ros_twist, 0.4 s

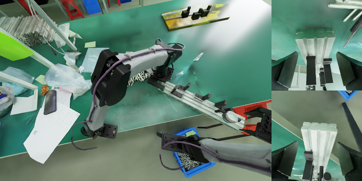R 152 -524 60, 5 -11 -99, -92 39 -9, 87. L 324 -121 58, 2 -12 -99, 92 -40 6, 87. Camera 52 -12 565, 37 12 -92, 15 -99 -7

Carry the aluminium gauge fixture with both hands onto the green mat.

right_twist: {linear: {x: 0.001, y: -0.001, z: -0.006}, angular: {x: 0.00, y: 0.00, z: 0.00}}
right_gripper: {position: 0.087}
left_twist: {linear: {x: 0.000, y: 0.001, z: -0.003}, angular: {x: 0.01, y: 0.01, z: 0.00}}
left_gripper: {position: 0.087}
